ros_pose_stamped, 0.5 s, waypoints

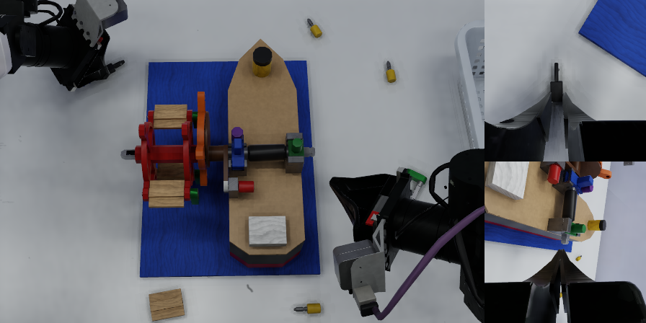R 256 -114 149, 34 85 -40, 54 18 83, 0. L 490 223 18, 39 -58 -71, -83 -56 1, 12. Camera 4 4 860, 37 0 -93, 2 -100 1
right_pose: {position: {x: 0.2555, y: -0.1144, z: 0.1494}, orientation: {x: -0.335, y: -0.768, z: -0.546, w: 0.020}}
right_gripper: {position: 0.0000}
left_pose: {position: {x: 0.4904, y: 0.2229, z: 0.0184}, orientation: {x: 0.818, y: -0.433, z: 0.333, w: 0.180}}
left_gripper: {position: 0.0119}

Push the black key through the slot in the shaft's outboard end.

right_pose: {position: {x: 0.2554, y: -0.1143, z: 0.1493}, orientation: {x: -0.335, y: -0.768, z: -0.546, w: 0.020}}
left_pose: {position: {x: 0.4899, y: 0.2235, z: 0.0427}, orientation: {x: 0.820, y: -0.433, z: 0.329, w: 0.178}}
left_gripper: {position: 0.0000}
